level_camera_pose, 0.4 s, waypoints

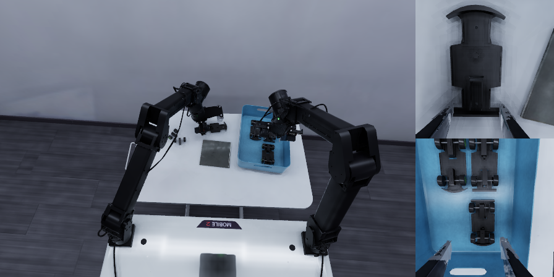R 261 813 531, 1 97 22, 99 2 -15, 56. L -7 919 650, 24 97 2, 14 -1 -99, 49. Camera 938, 1 84 54, 100 -1 0
R565703383501597522599502485056 L498730412524597502514499401049

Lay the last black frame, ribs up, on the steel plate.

R566701384504597526599500485056 L500723404523597510541500409037
